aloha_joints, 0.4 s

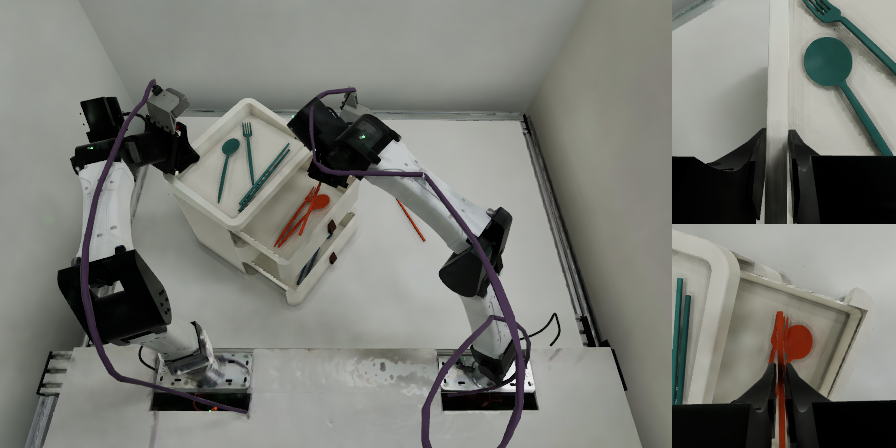R joints 53 119 133 -73 27 66, 338 50 271, 63 7 -77, -26 -92 -29, 4. L joints 19 85 79 -40 43 34, 392 333 266, 71 -49 -51, -56 -83 2, 16. Camera -182 37 964, 50 -1 -87, 0 -100 2
[0.337, 1.488, 1.385, -0.691, 0.759, 0.598, 0.17, 0.922, 2.082, 2.322, -1.270, 0.478, 1.151, 0.04]

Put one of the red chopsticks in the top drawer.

[0.337, 1.488, 1.385, -0.691, 0.759, 0.598, 0.00, 0.956, 2.192, 2.343, -1.223, 0.529, 1.232, 0.00]
